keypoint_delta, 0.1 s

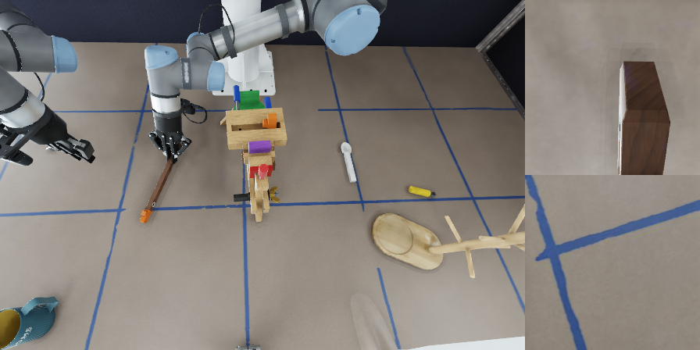R -463 551 295, -1 100 -1, -97 0 26, 32. L -268 655 352, -12 88 -46, 97 1 -24, 15. Camera 703, 4 91 41, 100 -5 0

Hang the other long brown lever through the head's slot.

R500500500504500499496500501 L502498500486499504514500497
